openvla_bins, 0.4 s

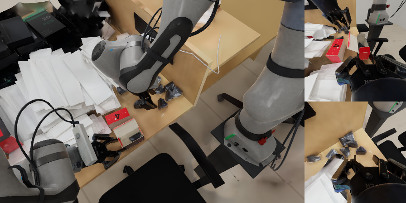R 9 -6 856, 50 42 76, 7 85 -52, 66. L -125 169 788, 75 -13 65, 48 77 -41, 43. Camera 810, 1 -47 -88

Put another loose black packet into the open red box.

136 133 143 127 130 130 189 128 128 128 128 128 128 125
